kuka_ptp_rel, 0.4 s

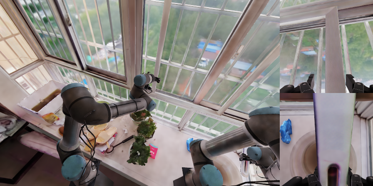R joints 1 -71 130 -150 -85 -249, 162 -817 411, 8 -1 -100, -34 -94 -2, 51. L joints 42 -63 90 -176 -76 -8, 694 -88 764, 74 -45 -50, 52 86 0, 64. Camera -112 27 1431, 67 2 -74, 6 -100 3

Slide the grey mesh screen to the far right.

R: PTP_REL {A1 0.46, A2 2.21, A3 -0.24, A4 -0.58, A5 -1.96, A6 0.50}
R: GRIP(10.6)
L: PTP_REL {A1 -1.66, A2 0.71, A3 -1.02, A4 0.56, A5 1.42, A6 -0.90}
L: GRIP(63.2)
